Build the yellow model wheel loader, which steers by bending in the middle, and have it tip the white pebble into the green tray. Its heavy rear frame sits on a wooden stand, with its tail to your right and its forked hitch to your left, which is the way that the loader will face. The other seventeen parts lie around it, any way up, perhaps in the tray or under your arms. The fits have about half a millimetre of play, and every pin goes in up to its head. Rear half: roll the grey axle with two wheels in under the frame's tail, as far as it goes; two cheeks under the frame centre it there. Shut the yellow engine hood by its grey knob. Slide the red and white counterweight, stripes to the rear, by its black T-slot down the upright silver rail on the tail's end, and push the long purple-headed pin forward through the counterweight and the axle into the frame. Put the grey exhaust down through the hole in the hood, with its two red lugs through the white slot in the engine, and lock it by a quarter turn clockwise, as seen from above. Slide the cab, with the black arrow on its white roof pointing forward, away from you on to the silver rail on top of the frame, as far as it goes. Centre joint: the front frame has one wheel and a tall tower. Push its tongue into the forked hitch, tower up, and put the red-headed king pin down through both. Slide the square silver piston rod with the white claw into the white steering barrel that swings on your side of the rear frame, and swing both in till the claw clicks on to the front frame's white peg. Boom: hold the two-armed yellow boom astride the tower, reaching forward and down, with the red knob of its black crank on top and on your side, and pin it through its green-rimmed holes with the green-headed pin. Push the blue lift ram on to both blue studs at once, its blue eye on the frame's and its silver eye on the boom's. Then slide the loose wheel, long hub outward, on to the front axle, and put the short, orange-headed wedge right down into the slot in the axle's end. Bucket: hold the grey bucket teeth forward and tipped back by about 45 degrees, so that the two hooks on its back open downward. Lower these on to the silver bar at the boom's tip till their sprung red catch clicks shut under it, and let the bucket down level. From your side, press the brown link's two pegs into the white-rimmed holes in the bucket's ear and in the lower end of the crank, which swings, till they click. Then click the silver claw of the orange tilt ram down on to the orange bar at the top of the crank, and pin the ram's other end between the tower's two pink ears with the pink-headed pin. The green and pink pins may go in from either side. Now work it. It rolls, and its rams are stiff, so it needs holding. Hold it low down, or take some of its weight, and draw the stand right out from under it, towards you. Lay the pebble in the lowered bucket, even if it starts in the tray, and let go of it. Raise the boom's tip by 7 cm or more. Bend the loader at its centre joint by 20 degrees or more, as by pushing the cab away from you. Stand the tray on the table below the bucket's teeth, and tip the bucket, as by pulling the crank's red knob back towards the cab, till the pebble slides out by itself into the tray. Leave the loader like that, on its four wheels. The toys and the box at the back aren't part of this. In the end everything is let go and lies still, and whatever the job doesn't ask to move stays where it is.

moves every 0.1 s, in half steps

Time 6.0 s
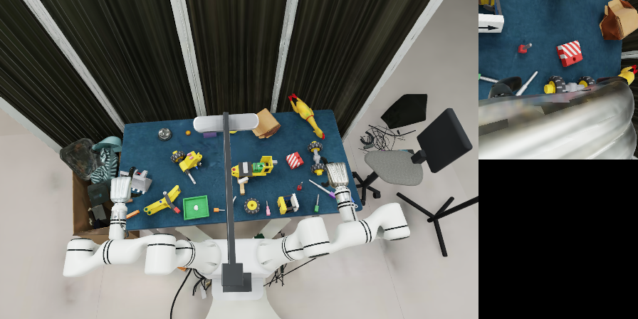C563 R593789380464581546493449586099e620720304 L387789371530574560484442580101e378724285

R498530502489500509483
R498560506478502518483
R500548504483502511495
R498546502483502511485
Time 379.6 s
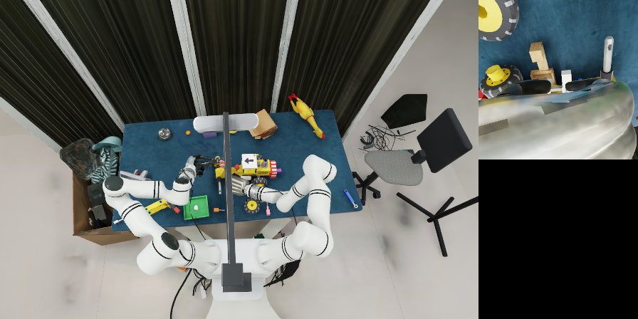C563 R497815376503594535401497514018e573726354 L469783394581525552446565554050e399716333

L478496498490466477500
L476498496490466477500
L474500496492466477494
L474502496492466479494
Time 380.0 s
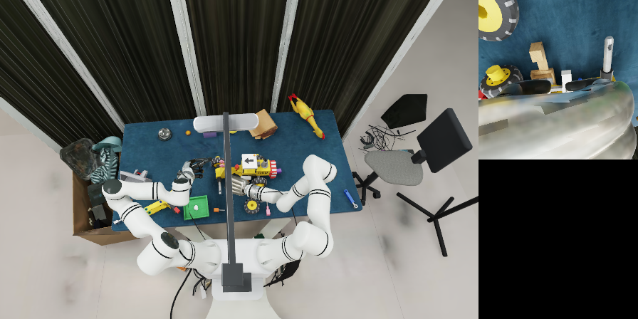C563 R497815376503594535401497514018e573726354 L464782394569515571447577535049e398720332

L472504494492466479500
L470504494492466479500
L469508491492466479500
L469506491492464479500
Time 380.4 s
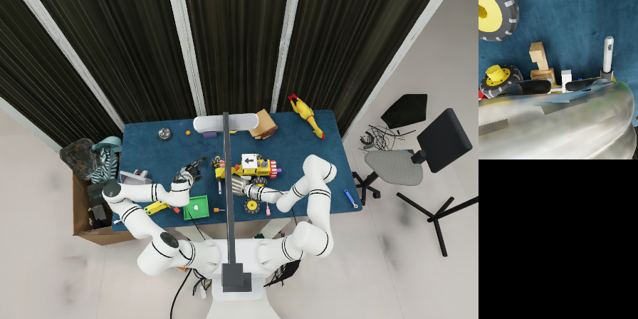C563 R497815376503594535401497514018e573726354 L457783394550509586453587517048e397724331

L469510489492464481500
L469510489493464483500
L467512485493464483494
L467514485493464483494e504540494
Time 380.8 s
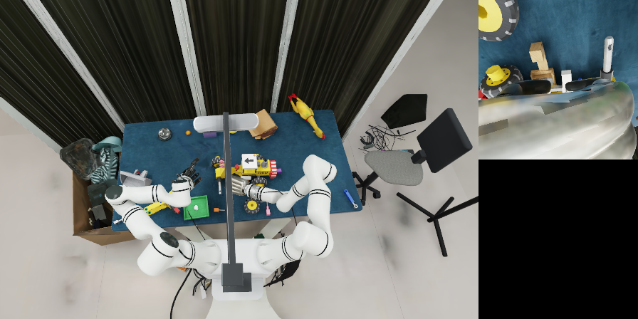C563 R497815376503594535401497514018e573726354 L450784392525508596463593502042e398729331

L467516483495462484500e508542495
L467516481495462484500
L468516479495464486500
L468518477495462486500
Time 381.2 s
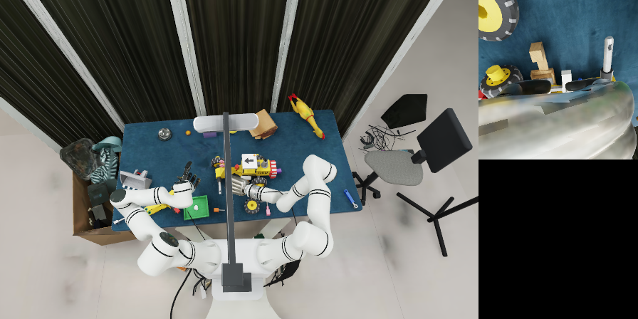C563 R497815376503594535401497514018e573726354 L443787388497509600477597491041e400737330

L470522473495462486500
L468522471495462486500
L468524471497462488494
L470524469497462488494
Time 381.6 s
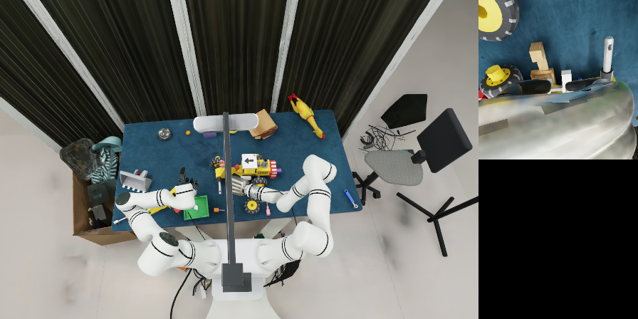C563 R497815376503594535401497514018e573726354 L436792383469513594492598484036e402743329

L473528466497462490500
L473528466499460490500
L479534464499460490500e514520499
L481538460497460490500e514516501
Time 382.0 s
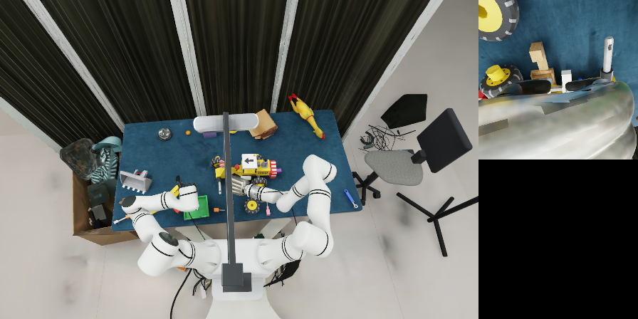C563 R497815376503594535401497514018e573726354 L431798375443517580506598483035e406749328

L489542461499464492500
L491548459499462492500
L489560459499460492500
L487566461499460492500e513530483
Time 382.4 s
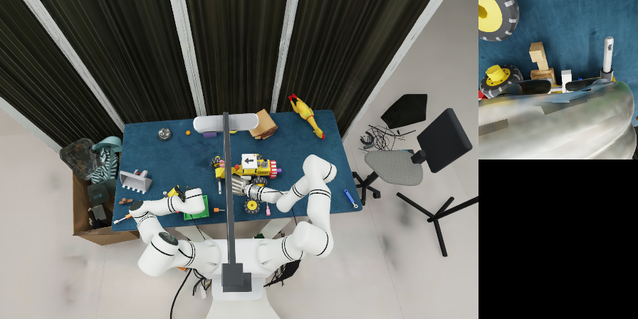C563 R497815376503594535401497514018e573726354 L428808367423522560518598487035e409756325

L475584486498476496500e488516473
L461598515498492500500
L467560511
L488516501
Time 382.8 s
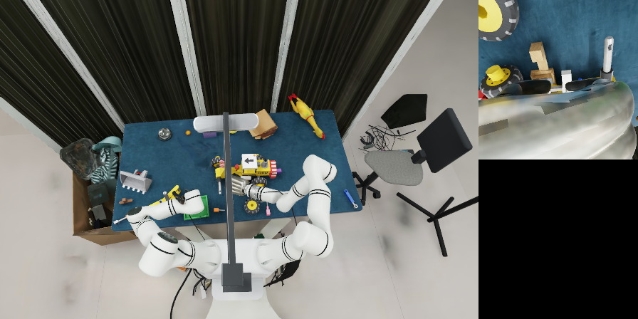C563 R497815376503594535401497514018e573726354 L423822367419524553520597487035e407758320

hold
hold
hold
L494504501
L490506503
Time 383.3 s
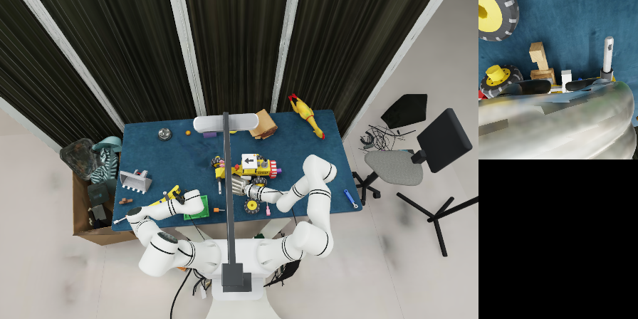C563 R497815376503594535401497514018e573726354 L423823368419524554520597487035e407758320

L486506505
L486506505
L485506507
L488504505
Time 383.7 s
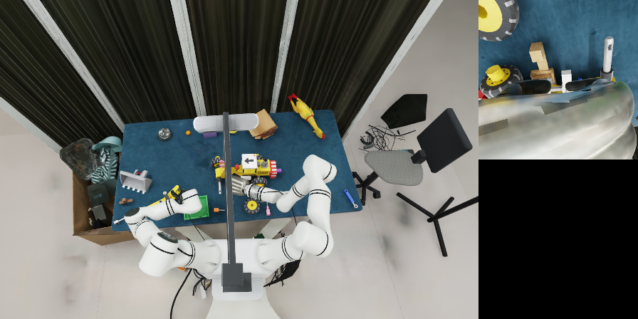C563 R497815376503594535401497514018e573726354 L420824369419524554520597487035e405758319

L488504505500500502495
L487504507500500502495
L490504505
L488504505
